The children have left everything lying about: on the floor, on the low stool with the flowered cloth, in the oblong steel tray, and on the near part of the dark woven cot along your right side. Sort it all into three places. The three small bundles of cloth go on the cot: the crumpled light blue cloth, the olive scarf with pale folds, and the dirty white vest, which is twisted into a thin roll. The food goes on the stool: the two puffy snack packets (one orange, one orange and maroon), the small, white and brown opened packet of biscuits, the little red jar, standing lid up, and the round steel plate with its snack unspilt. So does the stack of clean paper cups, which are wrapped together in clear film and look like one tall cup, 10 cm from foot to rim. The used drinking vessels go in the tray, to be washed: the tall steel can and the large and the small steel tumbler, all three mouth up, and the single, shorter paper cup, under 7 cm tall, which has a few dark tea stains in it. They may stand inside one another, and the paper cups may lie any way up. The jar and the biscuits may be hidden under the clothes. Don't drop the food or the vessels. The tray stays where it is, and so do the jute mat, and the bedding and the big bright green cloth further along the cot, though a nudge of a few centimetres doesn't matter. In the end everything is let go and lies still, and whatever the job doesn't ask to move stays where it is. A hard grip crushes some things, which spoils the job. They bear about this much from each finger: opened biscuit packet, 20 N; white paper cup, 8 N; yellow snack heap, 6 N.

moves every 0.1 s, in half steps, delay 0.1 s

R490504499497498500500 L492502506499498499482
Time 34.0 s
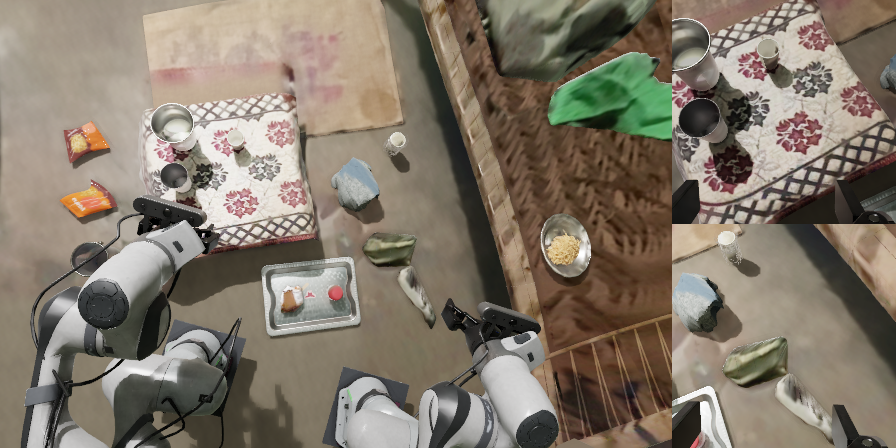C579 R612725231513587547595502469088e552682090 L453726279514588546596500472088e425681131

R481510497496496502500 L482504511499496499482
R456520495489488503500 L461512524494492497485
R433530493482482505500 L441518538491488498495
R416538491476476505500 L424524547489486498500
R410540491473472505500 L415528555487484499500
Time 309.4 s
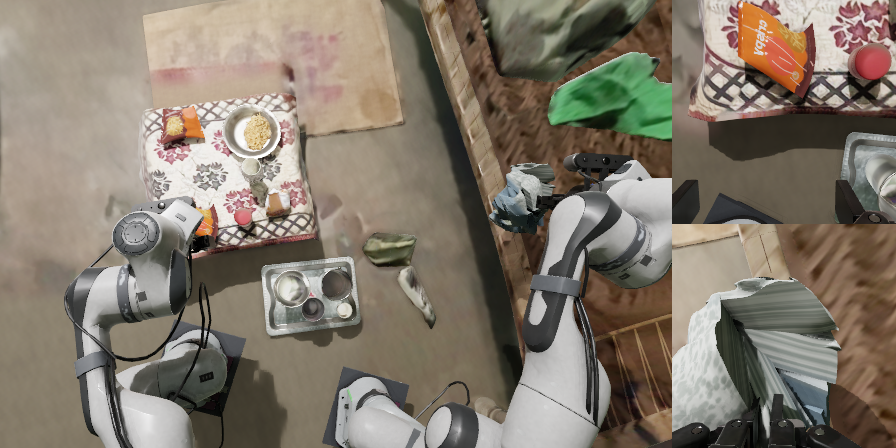C579 R652701288504598522600498493011e587658174 L445750263500600500598500520089e457668145

R589482492516542501490
R589488492516540501490
R592490492514540499490
R593496493514540499490
R595502494514538499490
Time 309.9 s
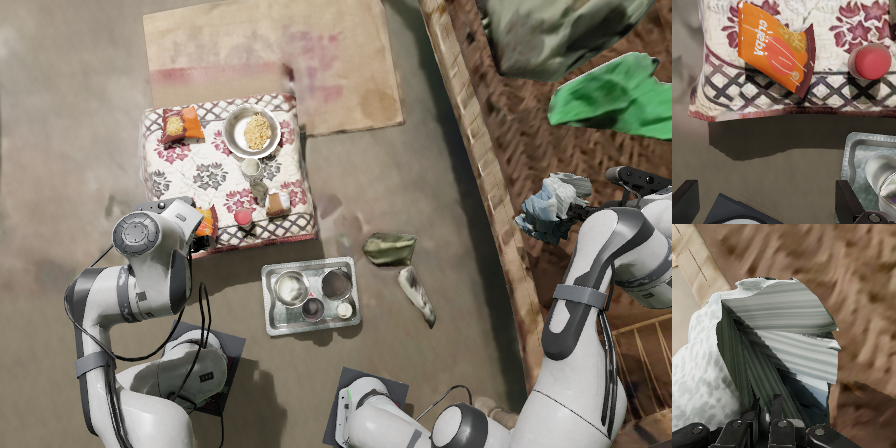C579 R669698281510596525595498469011e589658172 L445750263500600500598500520089e457668145

R598512497513538498490
R599518501513538498490
R599526501513536495490
R601530503513536495490
R596536501511534497490
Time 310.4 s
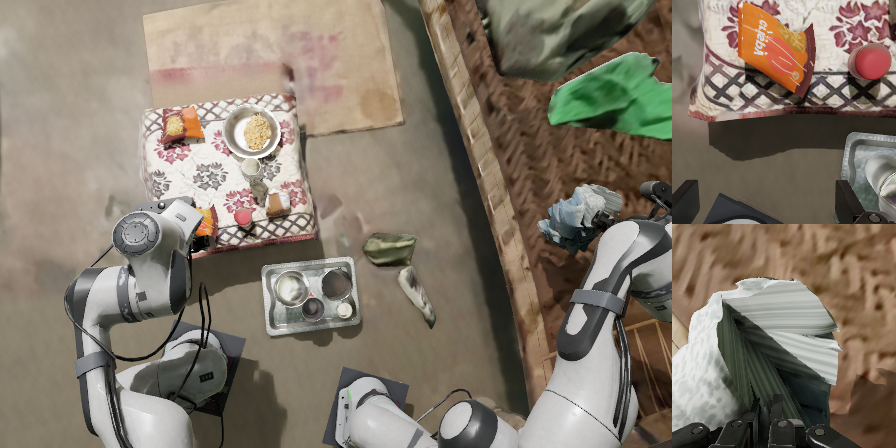C579 R685701276517595527586499450011e592659172 L445750263500600500598500520089e457668145

R596540501510534495490
R592550503510532495490
R588556504510532495490
R577568508508526494490
R568576508507518495490
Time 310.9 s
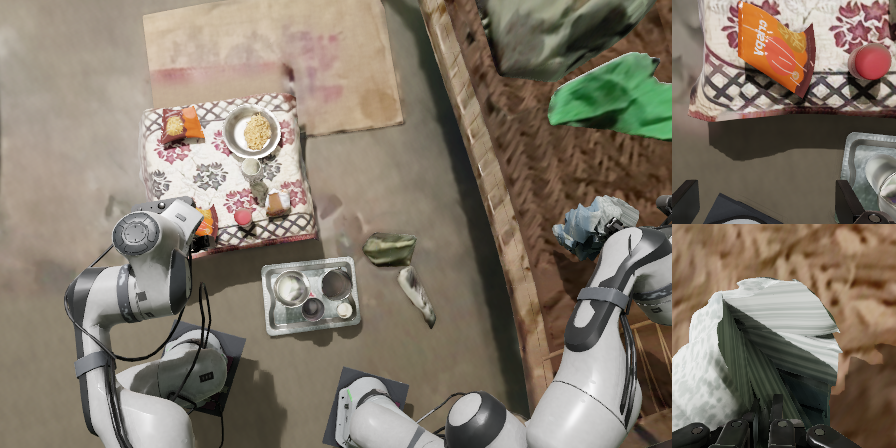C579 R700711272523594526576500435011e595660174 L445750263500600500598500520089e457668145

R552580512507512495490
R538576515507508495490
R525562517506506497490
R517550520507504498490
R514540521507504498490
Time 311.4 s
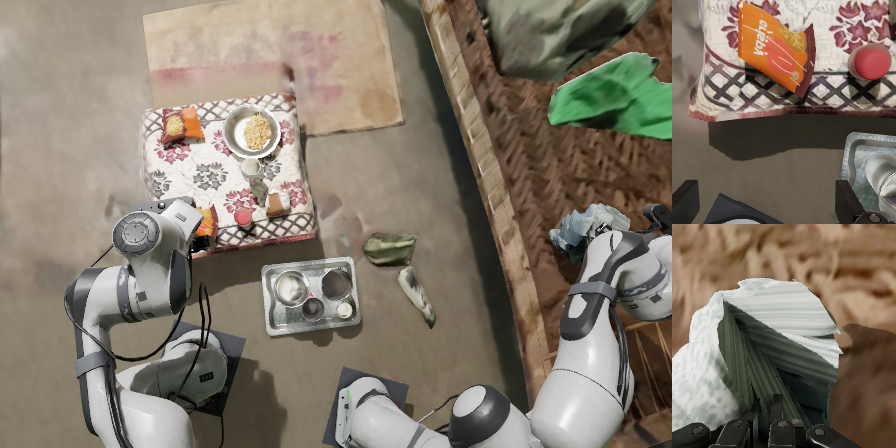C579 R705725271524594525574499432011e597661176 L445750263500600500598500520089e457668145

R512534519507504498490
R509536517506504500490
R508540515
R505540515
R508534518
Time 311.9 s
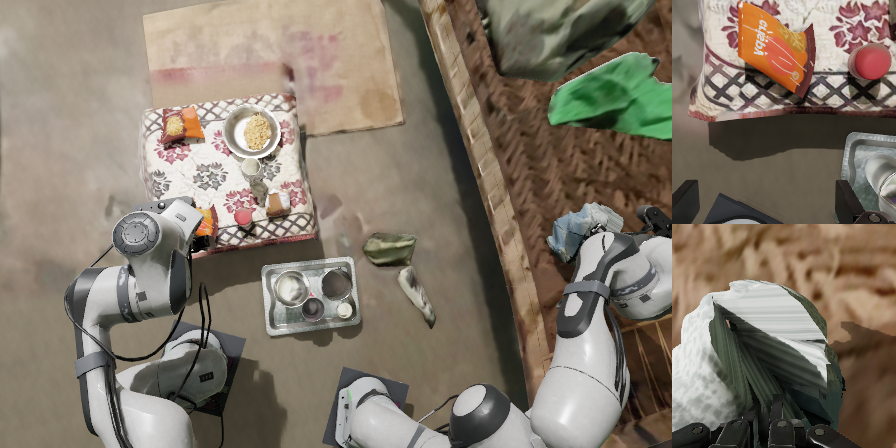C579 R706729271525594525573499432011e597662176 L445750263500600500598500520089e457668145

R511528521506502497490
R509526519506502497490
R507524520
R505522518
R504522517503502500540
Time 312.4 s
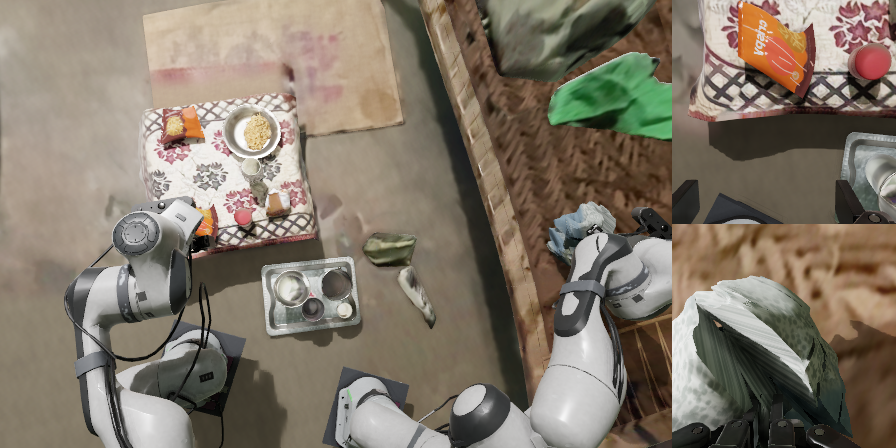C579 R707731271526593526573499431011e597662177 L445750263500600500598500520089e457668145

R504520517503502500540
R504520517503502500540
R502518515503502500540
R506510514503502500540
R508496510503502500540
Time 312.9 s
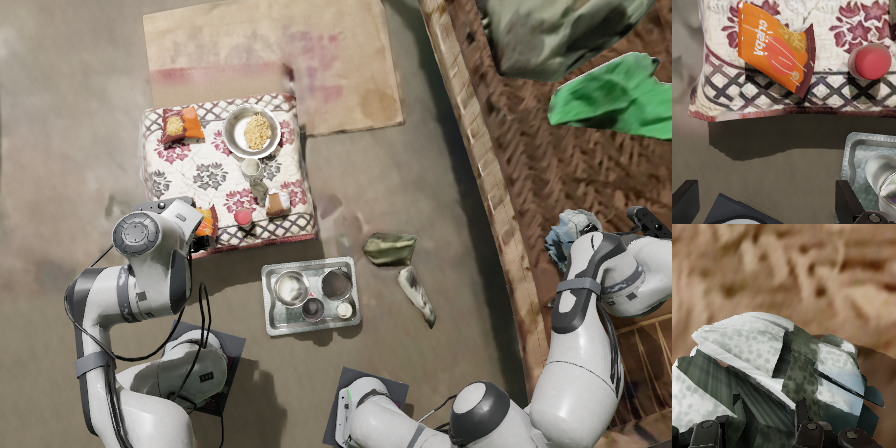C579 R706734273526593527573500431051e597662177 L445750263500600500598500520089e457668145

R504492504501502501537
R501492501500500500528
R500494503500500500518
R499498501499500501508
hold
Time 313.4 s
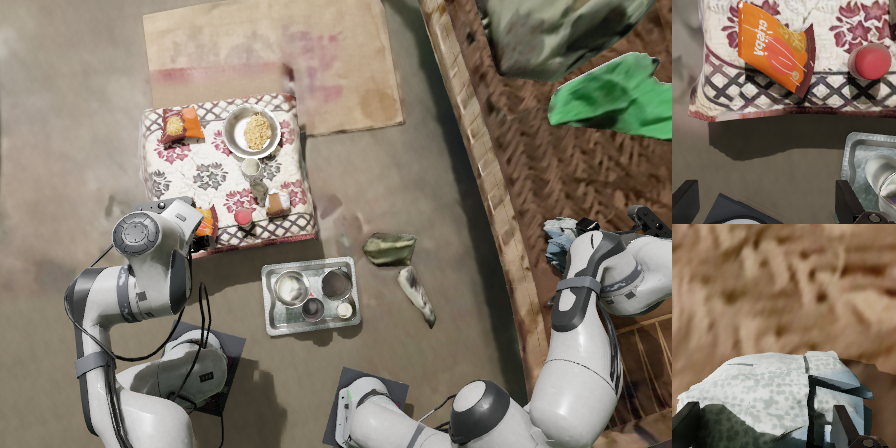C579 R707734274526593528572500431088e598662178 L445750263500600500598500520089e457668145

R503496497
R503494497
R503494500
hold
hold
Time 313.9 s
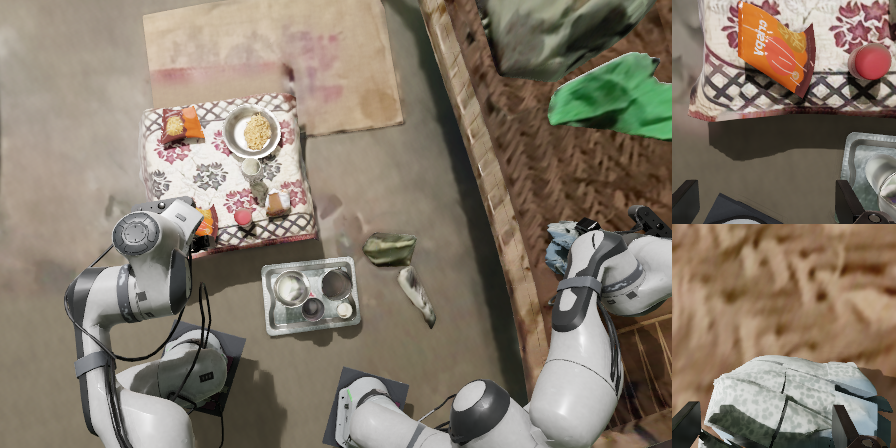C579 R707733273526593527572500431088e598662178 L445750263500600500598500520089e457668145

hold
hold
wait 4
R497490494
R494482492
R487456485
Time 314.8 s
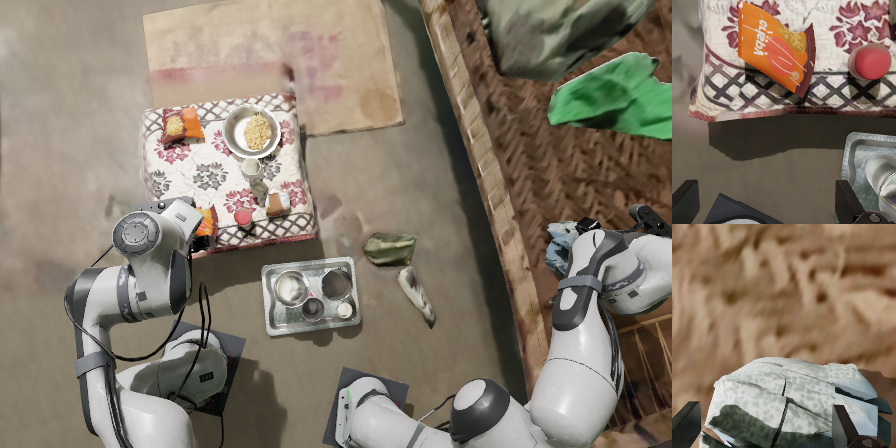C579 R707733274526593527572500431088e597662177 L445750263500600500598500520089e457668145

R479432475
R467400465
R460376455
R443396453499498499460
R429424457496498499460
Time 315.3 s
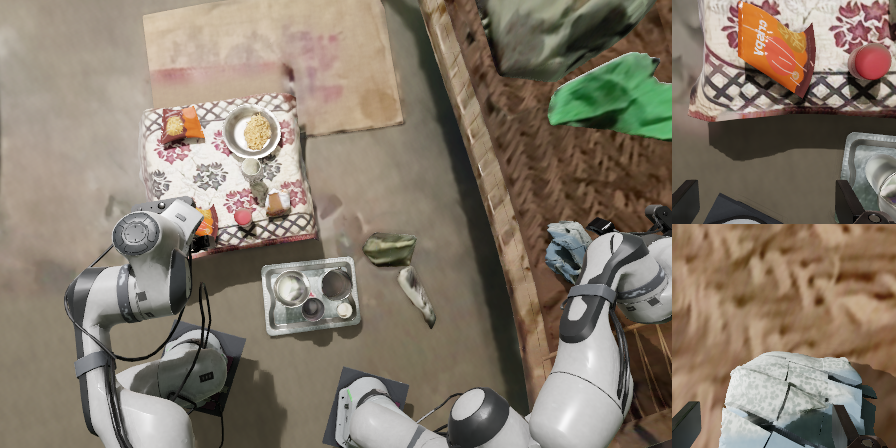C579 R702715269525593528572502431080e594660173 L445750263500600500598500520089e457668145

R413472464494498500460
R400508471493496502463
R393532475493496505474
R388542474493496505484
R388542474493496505495
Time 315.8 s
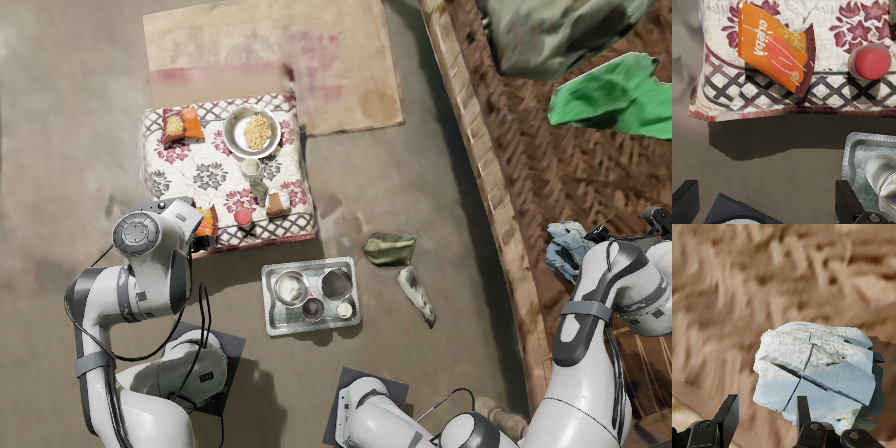C579 R687715268521594525573502432038e588656165 L445750263500600500598500520089e457668145

R388542474492494503500
R390542475492494503500
R393544475492494503500
R394548476493494505500
R397550476493494505500
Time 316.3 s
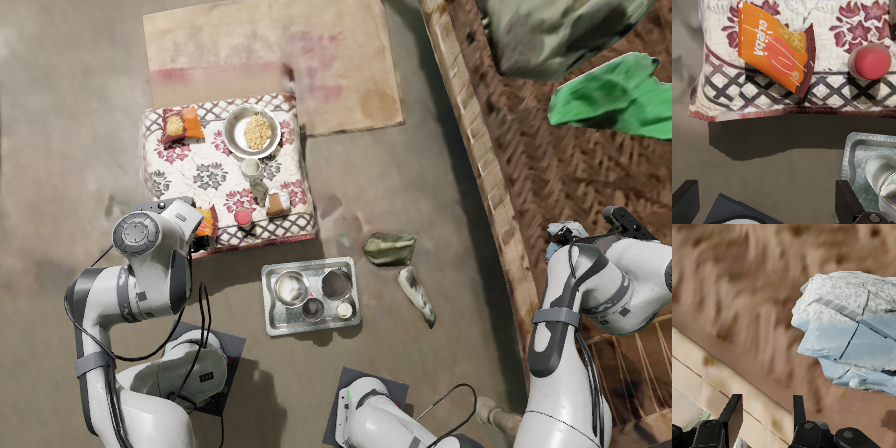C579 R672722267516596522575502434038e583654160 L445750263500600500598500520089e457668145

R400552479493494502500
R401552480493494502500
R403554485493494502500
R406554487493494502500
R412558490494494500500
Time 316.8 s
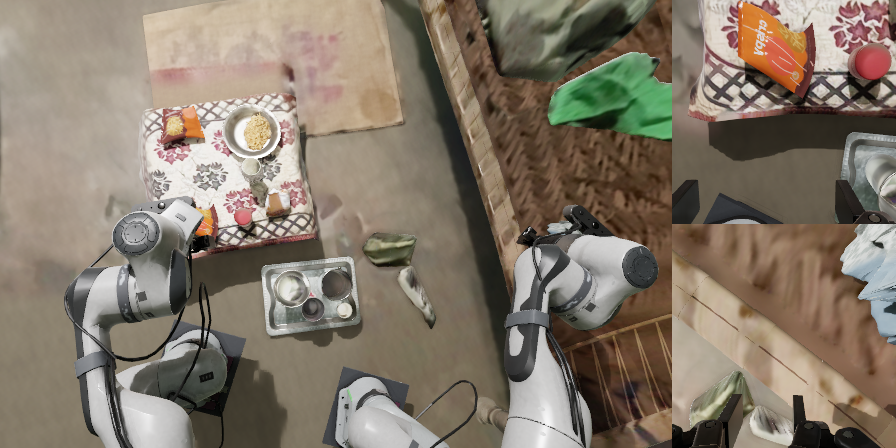C579 R655732267509598517577503436038e580654157 L445750263500600500598500520089e457668145

R416560491494494500500
R419562494494494500500
R422564496496494499500
R426566501496494499500
R428570502497494500500
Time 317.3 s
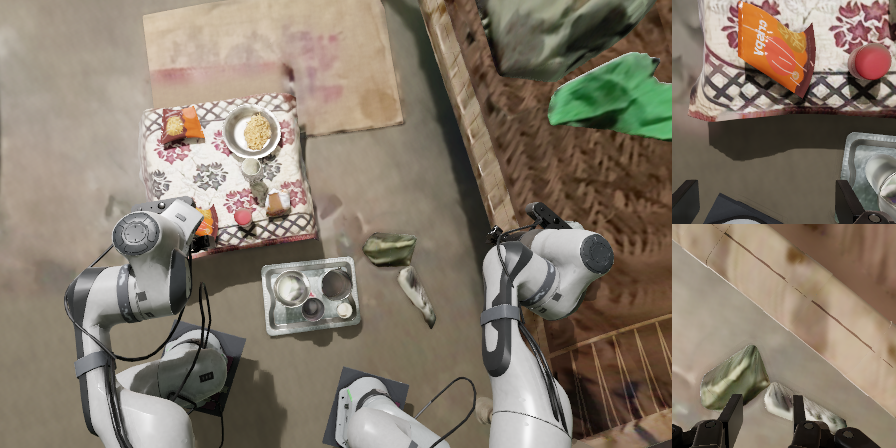C579 R640744268505599511579503439038e578654158 L445750263500600500598500520089e457668145

R432572506497494500500
R437578510497494500500
R440582513497494500500
R440586515497494500500
R444588517
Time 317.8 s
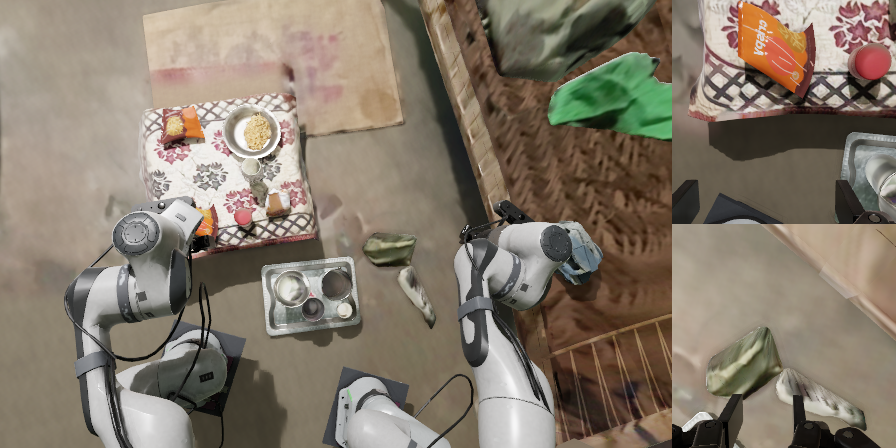C579 R629757270502600506581502441038e578654161 L445750263500600500598500520089e457668145

R447588517499496501500
R448590515499496501500
R451590515499496501500
R454592515499496501500
R457594515500496500500
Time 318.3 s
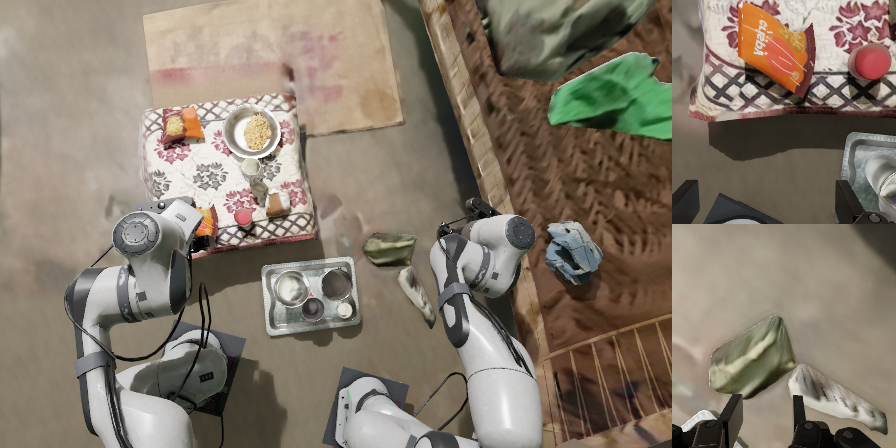C579 R620773272501600502583501444038e580656169 L445750263500600500598500520089e457668145

R458596513500496500500
R461596510500496500500
R464596507500496500500
R465596506500496500500
R468596503
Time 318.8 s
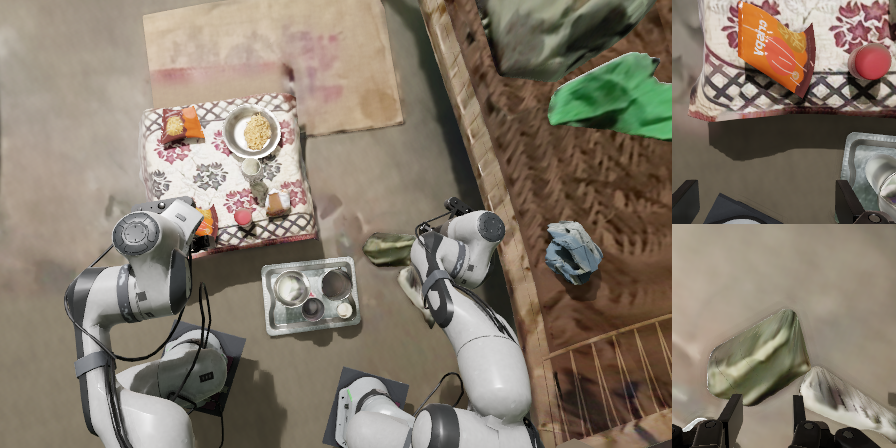C579 R614790274500600499584500445038e582659179 L445750263500600500598500520089e457668145

R469596501501496501500
R473596500
R474588498
R480570498
R480556498
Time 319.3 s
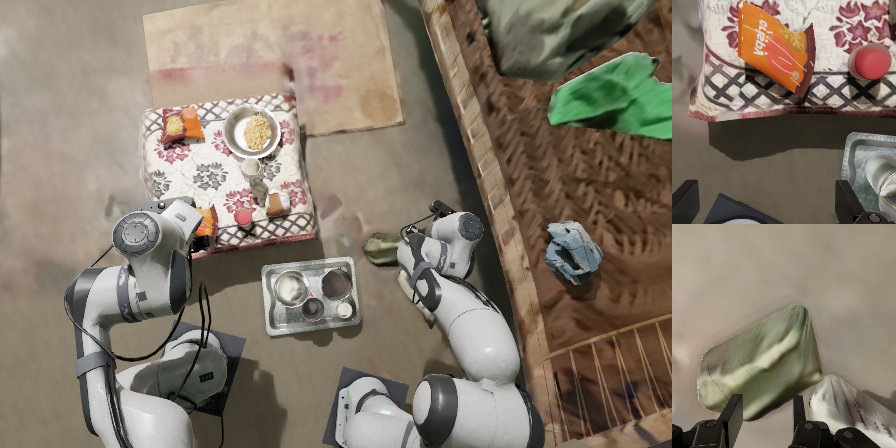C579 R611808274499600498585499447038e584664189 L445750263500600500598500520089e457668145

R483546498
R483538498
R483532498
R483526498
R483520498
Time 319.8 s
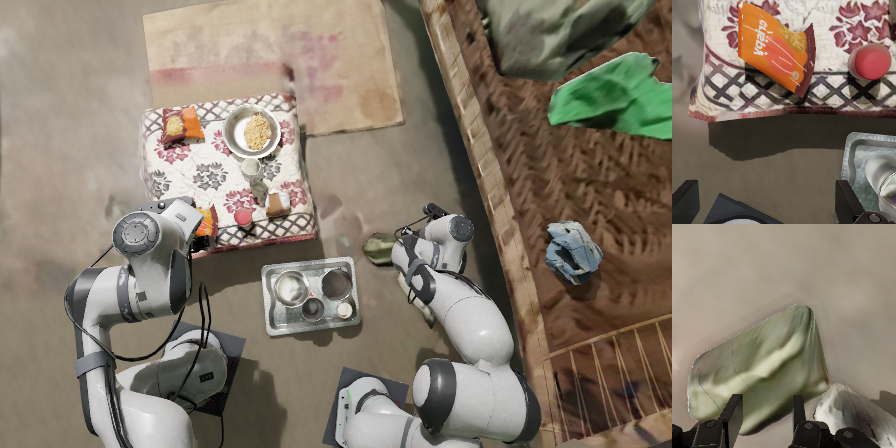C579 R610815274499600498585499447038e586667194 L445750263500600500598500520089e457668145

R486518498
R486518498
R486518498
R486518498
R486512498
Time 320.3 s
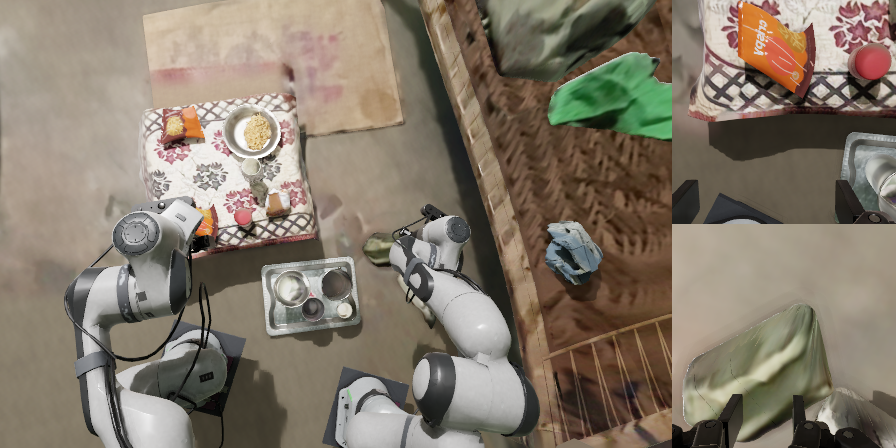C579 R610819274499600498585499447038e586669196 L445750263500600500598500520089e457668145

R486506498
R486502501
R486498501
R489498498
R491498495
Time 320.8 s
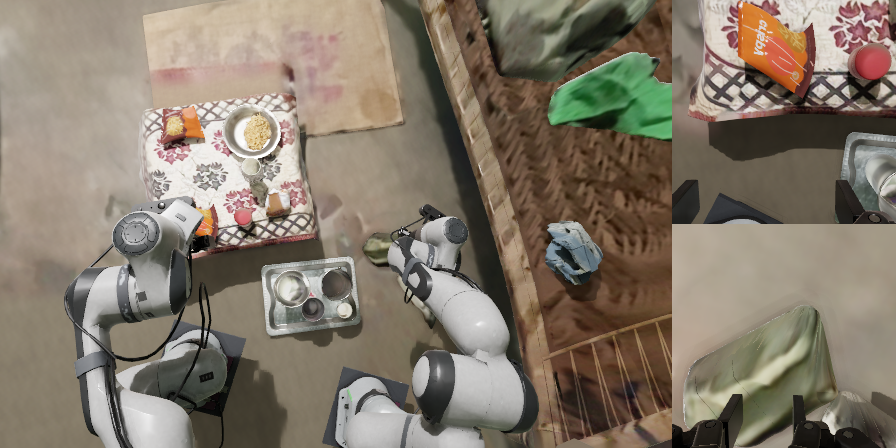C579 R609820275499600499585500447038e586670197 L445750263500600500598500520089e457668145

R495496493
R498494496
R500492497
R500492497
R500492497
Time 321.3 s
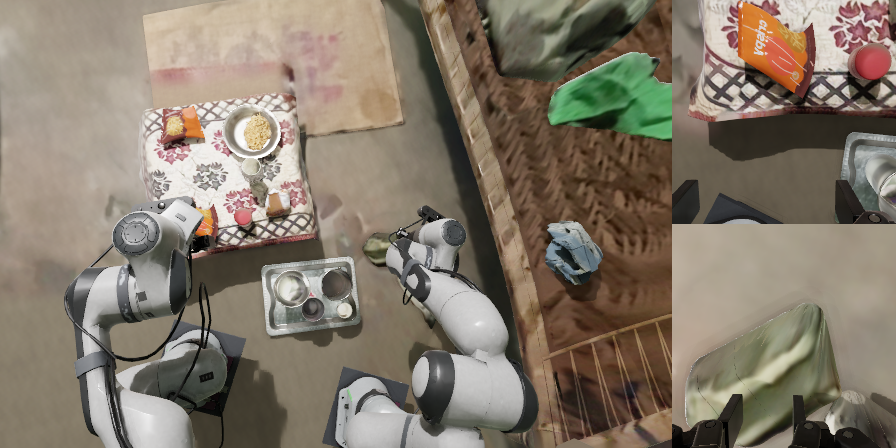C579 R609820274499600500585501447038e586669197 L445750263500600500598500520089e457668145

R500494497
hold
hold
hold
hold
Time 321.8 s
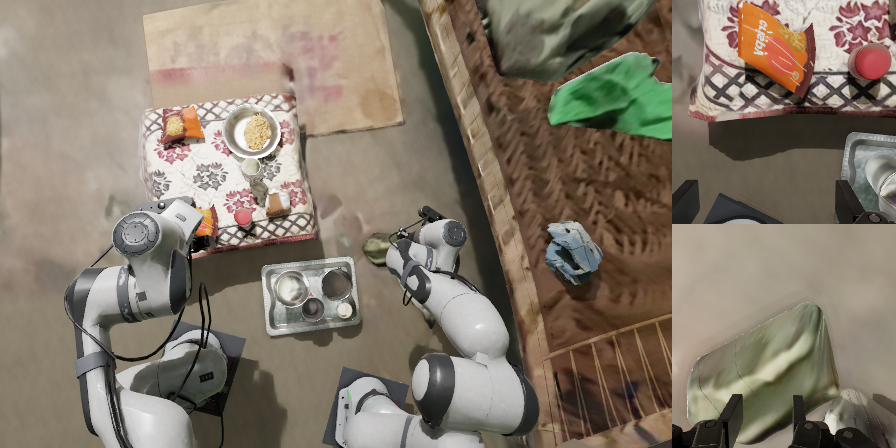C579 R608819274499600500585501447038e586669196 L445750263500600500598500520089e457668145

hold
R500508500499500499500
R499514499
R500514500
R500518500
R500524503500502497500
R502526504
R503530506
